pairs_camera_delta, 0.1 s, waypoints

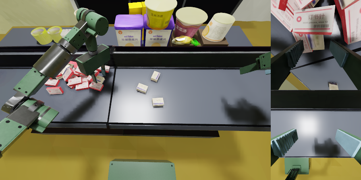R 451 -73 400, 2 11 99, 100 1 -2, 86. L -194 -71 582, -9 60 79, 54 -64 55, 59. Base. Head 14 41. Camera 520, -2 -46 -89

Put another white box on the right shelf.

R: position x=+1 y=+0 z=+0 rotation rx=-0.2 ry=+0.1 rz=+0.6 | L: position x=-3 y=+2 z=+4 rotation rx=+0.0 ry=-0.2 rz=-0.3 grip=-1 | base forward=+0 left=+0 turn_left=+0.0 | head pan=-0.4 tilt=-1.0
